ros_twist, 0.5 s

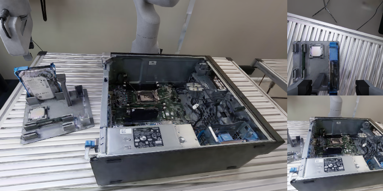R 435 -271 215, -1 -1 -100, -79 -61 1, 57. Camera 765 150 477, -71 -11 -69, -26 96 11

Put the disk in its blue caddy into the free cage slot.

twist: {linear: {x: 0.000, y: 0.001, z: 0.000}, angular: {x: 0.00, y: 0.00, z: 0.00}}
gripper: {position: 0.057}
